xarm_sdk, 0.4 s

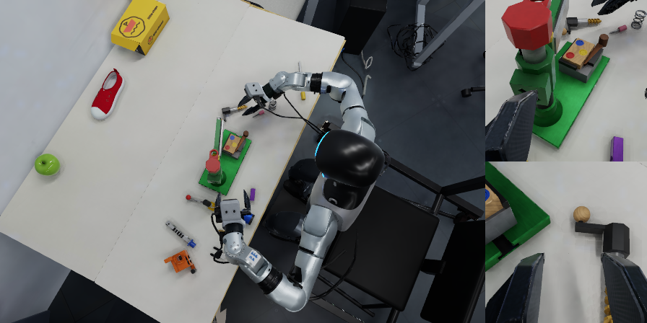R 371 -131 74, 51 70 -51, 78 -62 -7, 34. L 244 171 221, 48 -77 -43, -83 -55 5, 66. Camera 156 274 1159, 11 -21 -97, -88 -47 0
right.set_servo_cartesian([371.0, -131.2, 73.9, -172.0, -59.2, 44.5])
right.set_gripper_position(358)
left.set_servo_cartesian([243.6, 171.1, 221.3, 173.5, -64.3, -50.8])
left.set_gripper_position(694)

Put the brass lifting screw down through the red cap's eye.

right.set_servo_cartesian([379.7, -151.3, 55.4, -177.0, -53.6, 43.8])
right.set_gripper_position(361)
left.set_servo_cartesian([243.6, 171.3, 221.0, 173.5, -64.3, -50.8])
left.set_gripper_position(701)
